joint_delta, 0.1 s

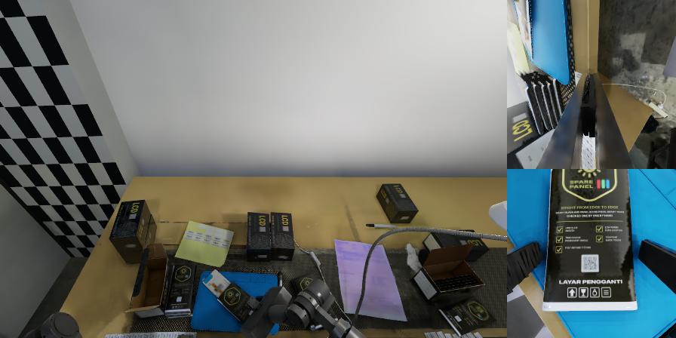R joints 105 -93 -118 -70 3 59 -8, 366 1 20, 32 40 -86, 78 -62 0, 96. L joints 65 80 33 -87 10 103 -44, 269 186 12, 71 0 -70, -70 -1 -71, 0. Torso joints 204. Base. Camera 59 0 953, 75 -1 -66, 0 -100 1

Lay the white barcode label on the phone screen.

L500500498486501512504499 B500500500
